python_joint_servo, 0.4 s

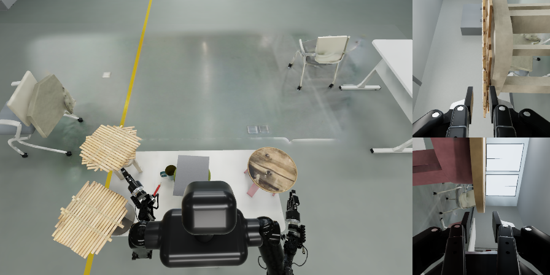R joints -37 -8 115 78 -63 22 33, 240 -527 251, 97 -25 -5, 5 -1 100, 31. L joints 6 -2 -91 -86 67 37 -14, 389 474 269, 77 64 0, 0 1 -100, 22. Camera -95 5 1431, 52 -3 -85, -2 -100 2
right.servo_j([-0.641, -0.143, 2.011, 1.361, -1.097, 0.393, 0.577])
right.gripper.move(0.031)
left.servo_j([0.106, -0.035, -1.594, -1.497, 1.173, 0.651, -0.242])
left.gripper.move(0.022)

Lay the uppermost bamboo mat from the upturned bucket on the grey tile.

right.gripper.move(0.032)
left.servo_j([0.147, -0.030, -1.596, -1.561, 1.182, 0.642, -0.211])
